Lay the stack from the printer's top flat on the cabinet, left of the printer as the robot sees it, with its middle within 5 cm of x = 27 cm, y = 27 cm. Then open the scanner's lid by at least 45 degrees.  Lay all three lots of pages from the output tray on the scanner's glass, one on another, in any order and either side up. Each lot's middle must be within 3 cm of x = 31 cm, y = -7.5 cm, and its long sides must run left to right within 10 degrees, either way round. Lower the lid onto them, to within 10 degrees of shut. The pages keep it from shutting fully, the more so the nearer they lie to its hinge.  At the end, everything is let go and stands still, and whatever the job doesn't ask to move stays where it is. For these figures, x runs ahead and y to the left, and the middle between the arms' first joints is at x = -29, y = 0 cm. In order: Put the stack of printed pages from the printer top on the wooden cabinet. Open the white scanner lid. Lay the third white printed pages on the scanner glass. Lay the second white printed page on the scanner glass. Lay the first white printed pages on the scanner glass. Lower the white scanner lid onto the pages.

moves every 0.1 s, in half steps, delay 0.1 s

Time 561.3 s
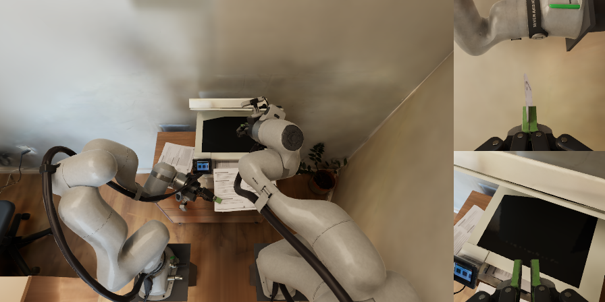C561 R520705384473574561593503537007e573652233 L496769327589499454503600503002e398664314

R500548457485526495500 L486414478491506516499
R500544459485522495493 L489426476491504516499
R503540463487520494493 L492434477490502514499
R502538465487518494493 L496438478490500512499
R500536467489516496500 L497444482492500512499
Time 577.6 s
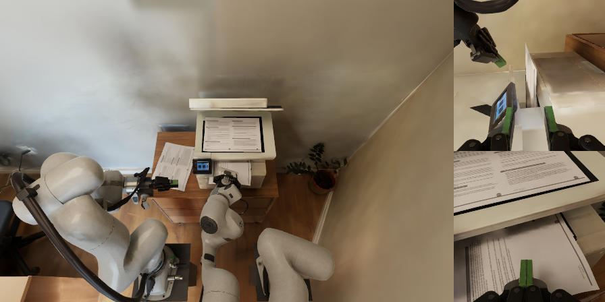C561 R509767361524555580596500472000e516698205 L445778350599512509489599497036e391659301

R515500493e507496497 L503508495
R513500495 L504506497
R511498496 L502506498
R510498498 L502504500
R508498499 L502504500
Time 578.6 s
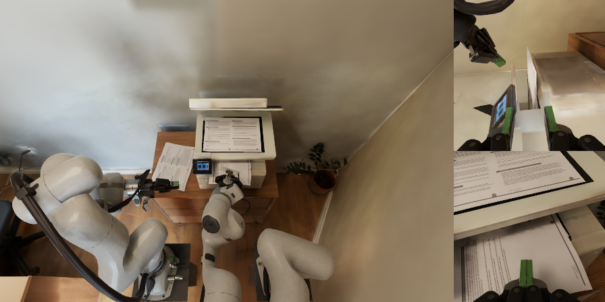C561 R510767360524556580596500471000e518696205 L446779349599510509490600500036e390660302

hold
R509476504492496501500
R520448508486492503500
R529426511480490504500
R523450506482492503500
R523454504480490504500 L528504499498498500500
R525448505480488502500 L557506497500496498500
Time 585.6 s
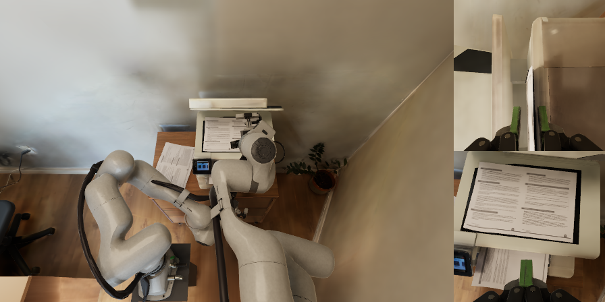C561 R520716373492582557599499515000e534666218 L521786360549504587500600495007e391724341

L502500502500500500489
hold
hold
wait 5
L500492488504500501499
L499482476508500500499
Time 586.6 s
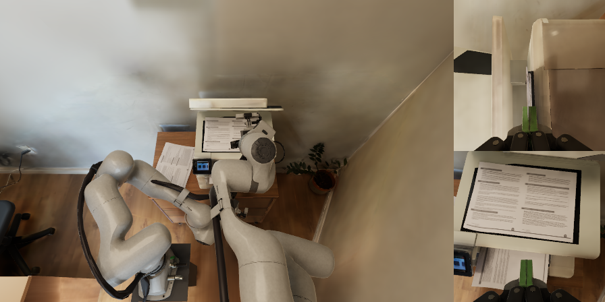C561 R520716373492582557599499515000e534666218 L521786361549504587500600495002e391724341

L499472462512500500499
L499468449514500499499e513512506
L498474433510500500499e518522507
L496484423
L492490426502506500499
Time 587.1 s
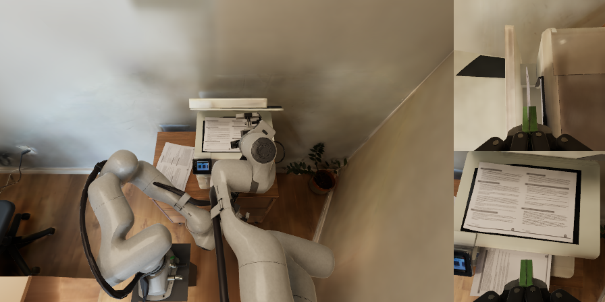C561 R520716373492582557599499515000e534666218 L523782353550499587499600501002e394725342

L491492432502514500499
L486490450502522500499
L483488463504530499499
L476488470504538499499
L469488475502542498499
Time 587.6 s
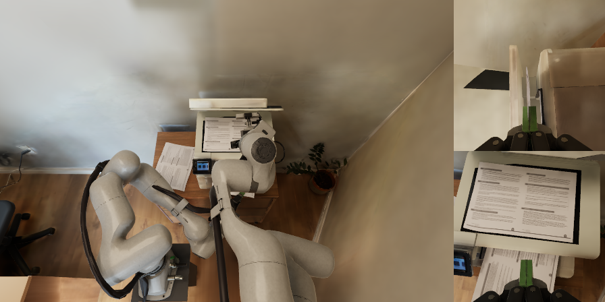C561 R520716373492582557599499515000e534666218 L525782343560499580499600501002e393723341

L459490475502546498499
L456490472500550498499
L454490470500556500499
L451488468498558500499
L449488469498560502499e492334426
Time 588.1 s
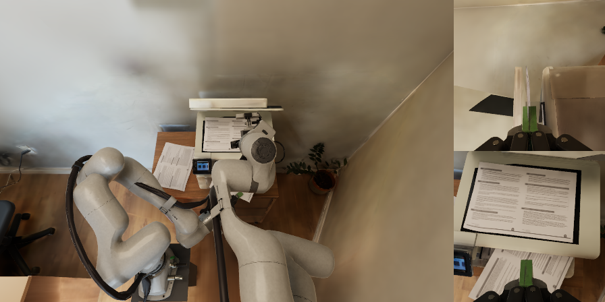C561 R520716373492582557599499515000e534666218 L521781340581497559502600503002e385704334

L449492467499560504499e502348426
L447496467497558505499
L449500469495558505499
L453502468495558507499
L455502468493558507499
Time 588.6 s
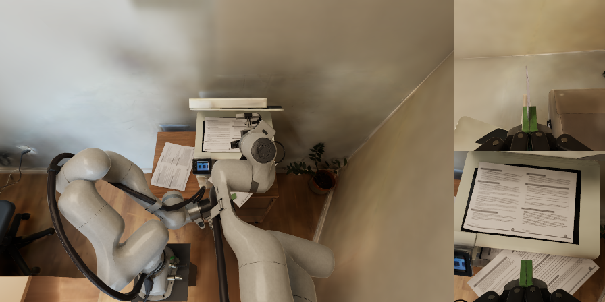C561 R520716373492582557599499515000e534666218 L513780335596494527505600504002e384685325

L455502468494558509499
L455502468494556509499
L455502468494556511499
L453502468494556511499
L451500468494554509499
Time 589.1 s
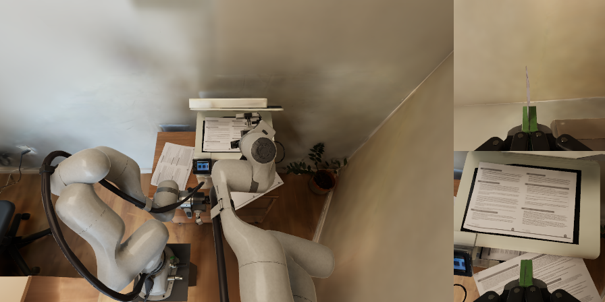C561 R520716373492582557599499515000e534666218 L507779330600497492504600504002e387677321

L453498466491556508499
L455496466491556508499
L455492468494556509499e556470506
L459456477494544511499e568432471
L461420485492532514499
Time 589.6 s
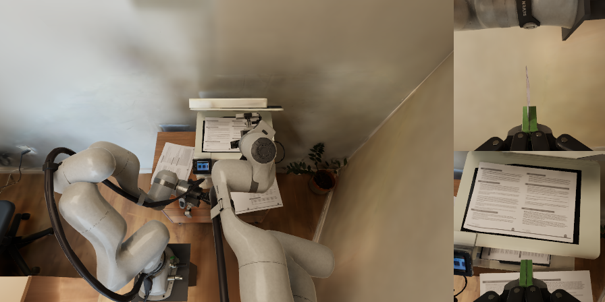C561 R520716373492582557599499515000e534666218 L501778325592497460505600502002e393671319

L459384489495520517499
L455364488496516523499
L453356487497510527499
L454360482497506529499
L465414478497502529499
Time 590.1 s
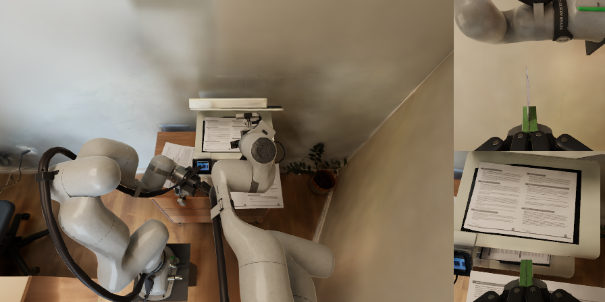C561 R520716373492582557599499515000e534666218 L496750327587495451506600500002e407656305

L476466478499500529499
L484498481498498523499
L489502486494496513499
L490500492493494507499
L493498497493494505499
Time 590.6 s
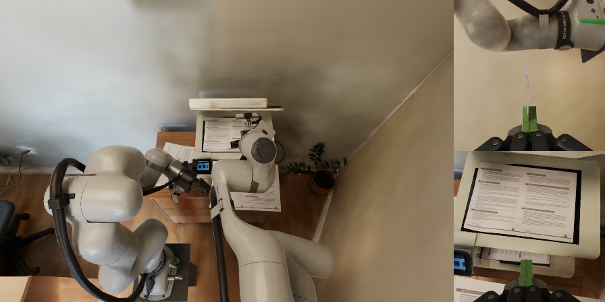C561 R520716373492582557599499515000e534666218 L494746325586505449495600503002e423646290

L494498499495494505499
L496498499497496505499
hold
hold
hold
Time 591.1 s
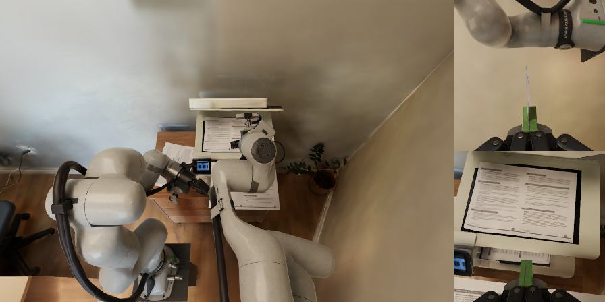C561 R520716373492582557599499515000e534666218 L493746325587506451493600500002e426646288

hold
hold
hold
hold
L491492528498500500499
L480484557499500504499
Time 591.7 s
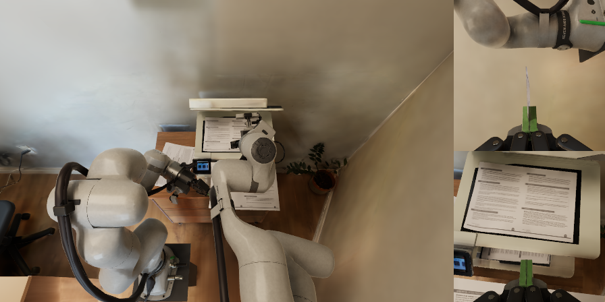C561 R520716373492582557599499515000e534666218 L493746326587507451492600500002e426645288

L471476581499502506499
L474480568
L471486573501504504499
L468492577
L464496590499504504499
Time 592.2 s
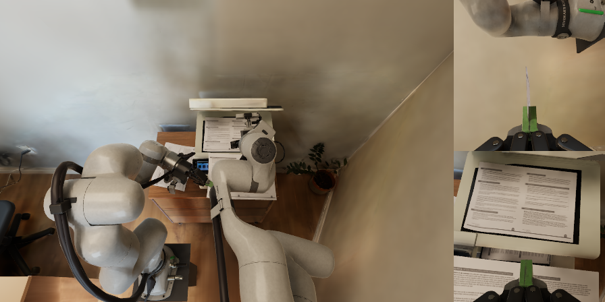C561 R520716373492582557599499515000e534666218 L490742336587511452488599500002e422646290

L464502602
L466506608
L468512610498504500499
L479516581
L481520583
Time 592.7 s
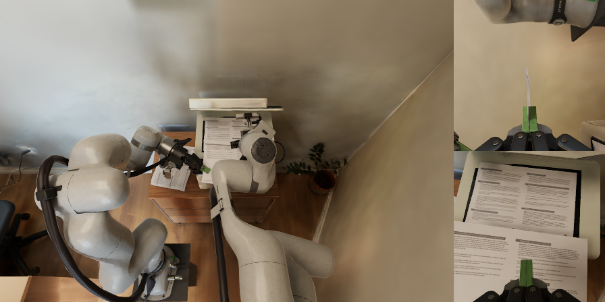C561 R520716373492582557599499515000e534666218 L484740353587513452486599500002e411651298

L482526587
L480528599501504504499e444562582
L482536609e448572589
L485542613
L489550612
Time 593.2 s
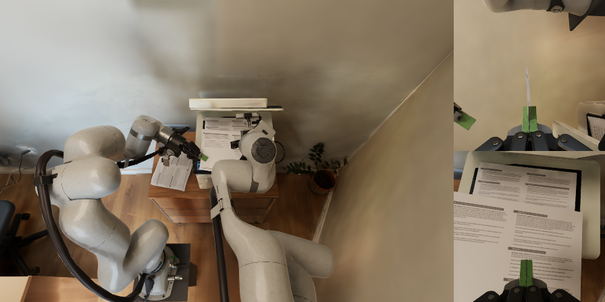C561 R520716373492582557599499515000e534666218 L481740368587514452485599501002e402658308

L493558611
L495564613
L495568613
L496562586
L498570586
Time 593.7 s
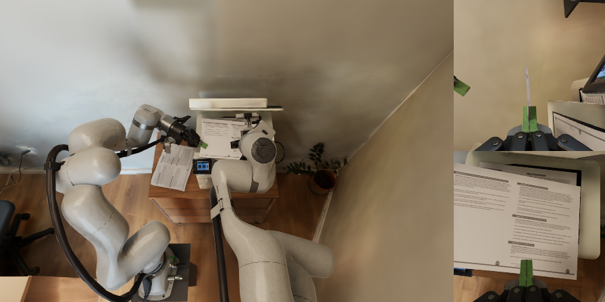C561 R520716373492582557599499515000e534666218 L480744385587513452486599501002e397669320

L498576588
L497570572
R502528491506510501500 L498572564497502505499e510576563
R503556483513520502500 L497574558497504507499e515572558
R504570477514526501500 L497572549497504507499
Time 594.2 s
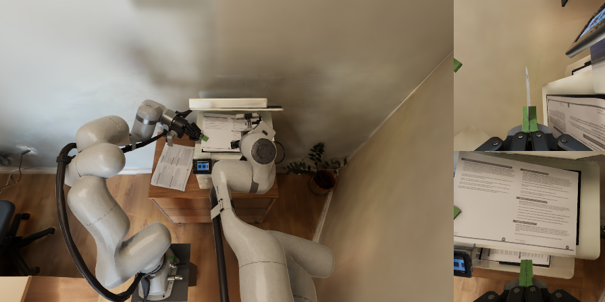C561 R520718373493581559599500513000e533667217 L480749396587513453486599501002e396679328

R505582471516532499500 L496562535498504511517
R508584468520534498500 L496556521496504513517
R509572472520532500500 L494552511496504513514
R508576476522530500500 L493552505503504518508
R504578479524530499500e463562468 L494556503511506524500
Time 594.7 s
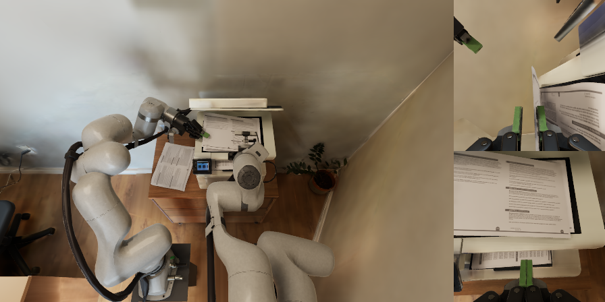C561 R520734369504574567600499496000e530674211 L481752400586515452483598500018e398682331

R501566484520524500500e463556476 L496556503513504524505
R494570489524520498500 L498556502518504529505
R489572496528518497500 L498556500520504533505
R488562500522514498500 L496554499518502529505
R482572503522514498500 L495556495520502531500
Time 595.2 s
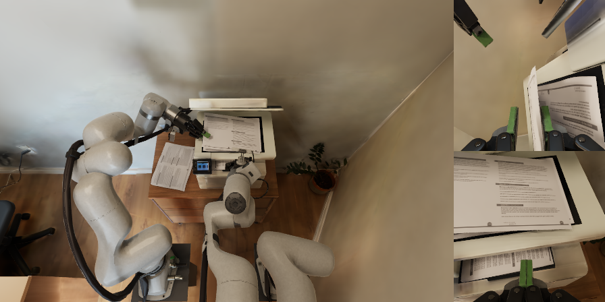C561 R519747366513562577599498486000e525682209 L482754401583528452472596509028e401679330

R475582507522512500500 L492560491522502532500
R475576507516510501500 L490558490520502529500
R469584508516512501500e415564526 L488558490522504530508
R461588509521512502500e418610507 L486558490524504532508
R461576509519510503500 L486558492521504527507
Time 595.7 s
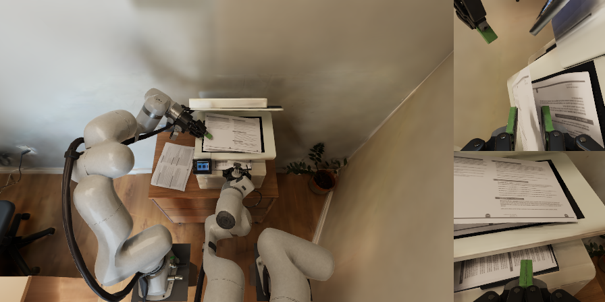C561 R516759365518551584598498480000e515691210 L483756401578544456460590517036e405672327

R464578513522510500500 L486556492524506528500
R464580515528512497500 L484558493526506530505
R468568516524510498500e493712452 L484554493523506526505
R481548518520508498500 L466546502518504519500
R491524518514506499500 L446540514513504514500
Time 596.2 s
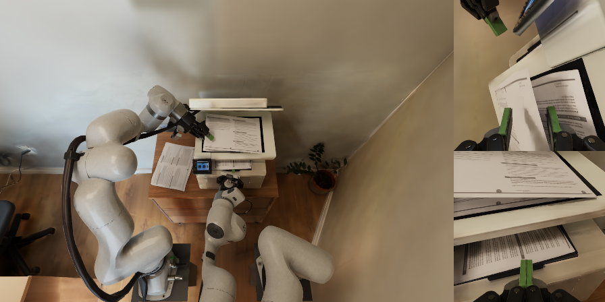C561 R511771365522540589597498477000e509710206 L484758400572556460450583526041e408667323

R492516514506506501500 L419532521508498509500
R491520506501504504500 L403524524505494505500e489500496
R488524500499504504500 L416520518504494501500e491500498
R487526498497504505500 L415508514504490497500
R489524498e498510500 L419496511501486494500
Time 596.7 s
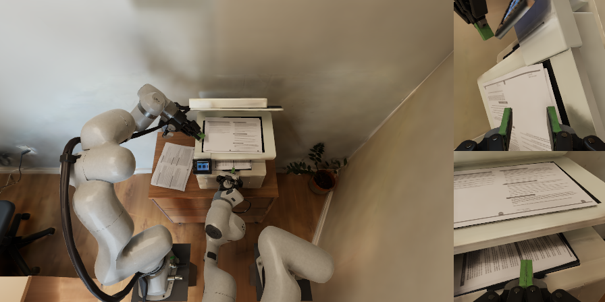C561 R511772367524537590597499475000e510722204 L469758405574558466447581524041e407665320

R494514501e496506503 L414492508501484494500
R500508502 L427498502501486494500
R502502502 L435502498501488496500
L444508494499490496500
L452510493499490496500
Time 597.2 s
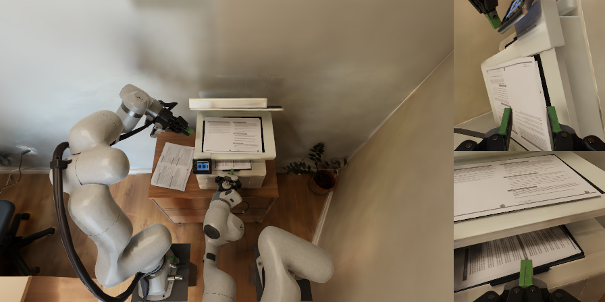C561 R510773367524537590597500474000e510723204 L457753407579555472448583518041e404664317

L456512494501492496500
L462514493502492498500
L466518494
L470518493502496498500
L472518493
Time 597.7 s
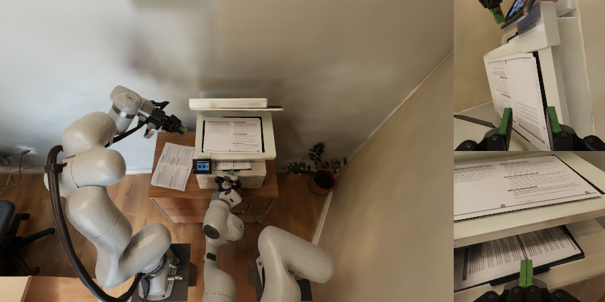C561 R510773367524537590597499474000e510723204 L452750407581554477448584514041e402662315

L472520493502496498500
L472520493
L476522492
L482522491
L488524492
